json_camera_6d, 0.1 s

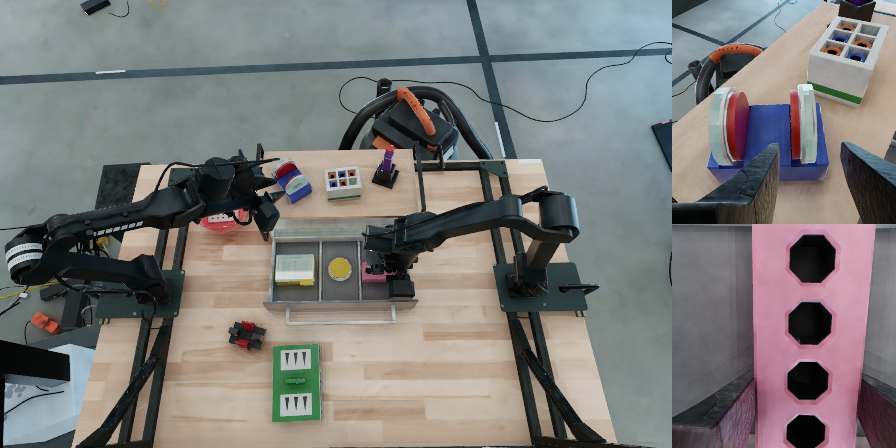R 145 121 1040, -11 44 89, -1 -90 44, 48. L -139 -84 937, 71 -24 66, 57 74 -36, 33. Camera 1029, -3 -43 -90
{"right": {"position": [0.145, 0.121, 1.040], "rotation": [-0.993, -0.039, -0.107, -0.011, -0.900, 0.437], "gripper": 0.048}, "left": {"position": [-0.139, -0.084, 0.937], "rotation": [0.402, -0.633, -0.662, 0.573, 0.738, -0.357], "gripper": 0.033}}

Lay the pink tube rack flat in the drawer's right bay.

{"right": {"position": [0.145, 0.121, 1.040], "rotation": [-0.993, -0.040, -0.107, -0.011, -0.899, 0.437], "gripper": 0.011}, "left": {"position": [-0.139, -0.084, 0.937], "rotation": [0.403, -0.633, -0.661, 0.573, 0.738, -0.357], "gripper": 0.032}}
